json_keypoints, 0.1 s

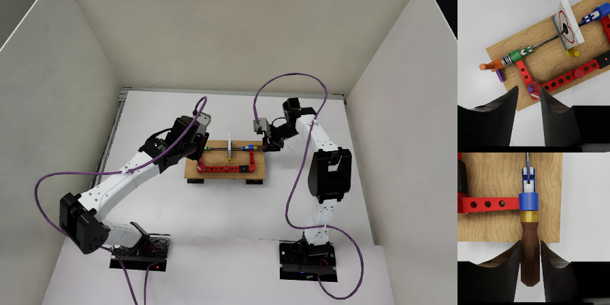R 397 -146 97, -4 70 -72, 100 5 0, 26. L 319 106 203, 65 -28 -71, -40 -92 -1, 30. Camera -108 -23 984, 47 2 -88, 5 -100 0
{"right": {"points": [400.9, -229.3, 183.5, 373.7, -146.8, 97.6, 419.3, -144.6, 97.4]}, "left": {"points": [241.2, 139.3, 288.2, 308.7, 83.1, 202.7, 328.7, 128.6, 203.0]}}

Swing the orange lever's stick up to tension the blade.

{"right": {"points": [400.8, -244.9, 182.3, 378.6, -161.2, 97.5, 412.2, -159.3, 97.3]}, "left": {"points": [241.2, 139.3, 288.2, 308.6, 83.0, 202.7, 328.6, 128.7, 203.0]}}
